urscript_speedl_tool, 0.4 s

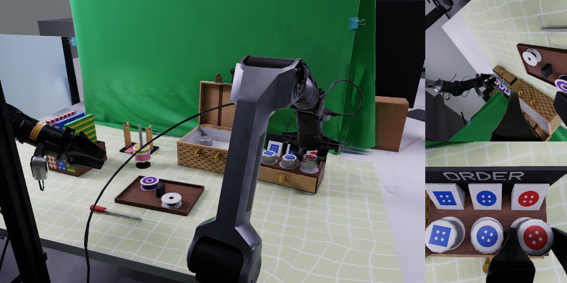R 261 399 821, 23 87 44, 88 1 -47, 42. L -265 346 707, 90 43 -1, -35 74 58, 45. Camera 490, 0 39 92, 100 0 0

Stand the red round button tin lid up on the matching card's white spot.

speedl(in_tool([-0.012, -0.005, 0.020, 0.00, -0.02, -0.01]), a=5) # right
rq_move(255) # right
speedl(in_tool([0.000, 0.000, 0.000, 0.00, 0.00, 0.00]), a=5) # left
rq_move(138) # left
